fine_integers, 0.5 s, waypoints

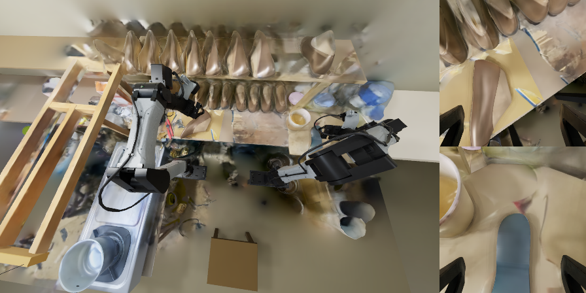R 262 -500 121, 61 1 -80, 0 -100 -1, 88. L 275 179 232, 43 -39 -82, -50 -85 14, 89. Camera -63 12 718, 30 7 -95, 10 -99 -4
26241,-49957,12076,-29666,132,-9992,8762,27501,17937,23151,26700,-6701,7674,8859

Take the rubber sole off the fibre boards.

26515,-50391,10460,-30453,1666,-9165,8848,27501,17937,23148,26701,-6701,7673,8836
